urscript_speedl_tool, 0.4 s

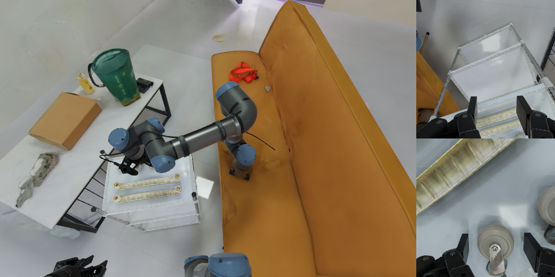R -281 901 394, 14 99 8, -89 9 45, 62. L -350 726 -14, 9 94 33, -96 0 27, 45. Camera 1231, 0 85 52, 100 0 0

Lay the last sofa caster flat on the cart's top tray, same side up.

speedl(in_tool([-0.007, -0.005, -0.045, 0.00, 0.00, 0.01]), a=5) # right
rq_move(73) # right
speedl(in_tool([0.000, 0.000, 0.000, 0.00, 0.00, 0.00]), a=5) # left
rq_move(126) # left
